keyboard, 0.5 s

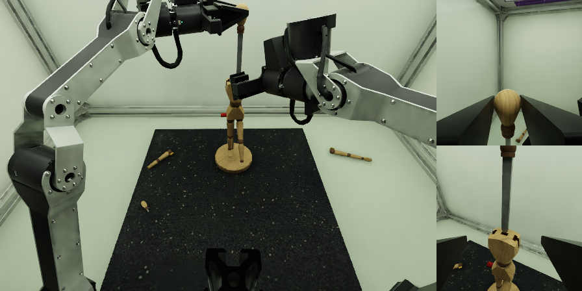R 65 244 464, -43 34 84, 89 0 46, 87. L 42 126 509, 95 2 32, 32 -2 -95, 30. Camera 591, -2 71 70, 100 3 0

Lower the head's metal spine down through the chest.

R> f2 L> a1 f3 w3 i1 x11
